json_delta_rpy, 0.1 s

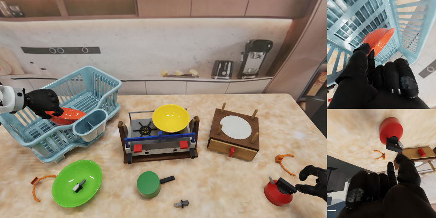R 325 -425 135, 45 46 -77, -70 71 2, 24, tips -4 -136 184, -6 -164 184, -10 -140 106, 3 -137 95, 18 -130 87. L 558 446 162, -14 6 -99, 86 -49 -15, 3, tips 4 147 174, 3 160 171, -15 141 92, 4 140 85, 17 139 82. Camera 92 -13 692, 70 2 -71, 2 -100 -1

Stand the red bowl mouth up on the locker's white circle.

{"right": {"grip": 0.31}, "left": {"position": {"x": 0.3, "y": -0.5, "z": 0.1}, "grip": 0.00}}
